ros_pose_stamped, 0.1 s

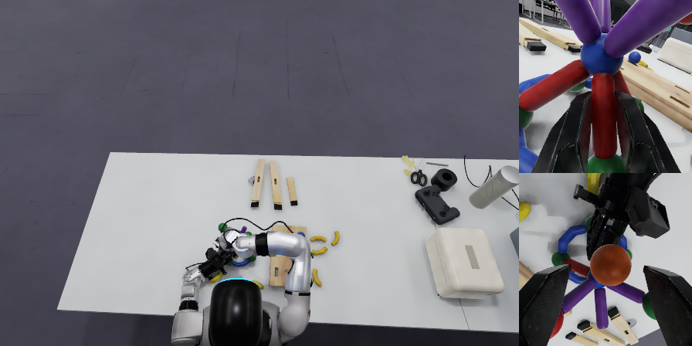R 244 60 155, 12 16 -98, 54 82 19, 55. L 279 44 52, 57 -82 0, -78 -54 33, 17. Camera -103 -45 1184, 54 -1 -84, -1 -100 0
right_pose: {position: {x: 0.2443, y: 0.0599, z: 0.1553}, orientation: {x: 0.285, y: 0.954, z: 0.092, w: 0.034}}
right_gripper: {position: 0.0551}
left_pose: {position: {x: 0.2793, y: 0.0438, z: 0.0524}, orientation: {x: 0.671, y: -0.219, z: 0.564, w: 0.429}}
left_gripper: {position: 0.0169}

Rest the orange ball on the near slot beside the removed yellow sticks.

right_pose: {position: {x: 0.2475, y: 0.0623, z: 0.1494}, orientation: {x: 0.285, y: 0.953, z: 0.095, w: 0.040}}
right_gripper: {position: 0.0563}
left_pose: {position: {x: 0.2790, y: 0.0439, z: 0.0525}, orientation: {x: 0.672, y: -0.220, z: 0.564, w: 0.428}}
left_gripper: {position: 0.0000}
